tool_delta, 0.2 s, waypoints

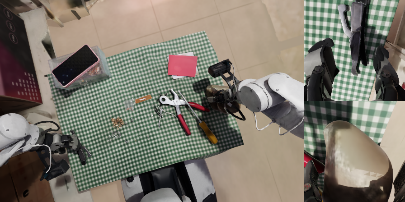R 282 645 53, -4 100 8, 91 1 41, 118. L -330 624 -163, 27 88 -39, -89 8 -45, 55. Camera 683, -1 100 3, 100 1 0

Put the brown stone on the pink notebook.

R501500500500500500460 L499500500500500500499
